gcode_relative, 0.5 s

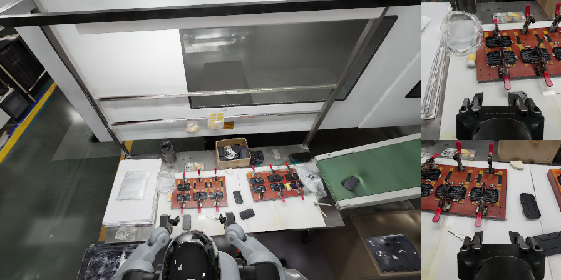R 372 -143 352, 62 5 -78, 9 -100 1, 53. L 382 194 354, 62 -8 -78, -12 -99 1, 53. Camera -60 -54 1649, 64 -2 -77, -6 -100 -3

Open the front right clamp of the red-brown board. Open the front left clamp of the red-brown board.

T1 G91 G1 X14.8 Y38.4 Z-23.9 A-0.4 B3.1 C-2.1 S40.0
T2 G91 G1 X14.8 Y-26.6 Z-23.0 A0.5 B2.8 C1.5 S39.7
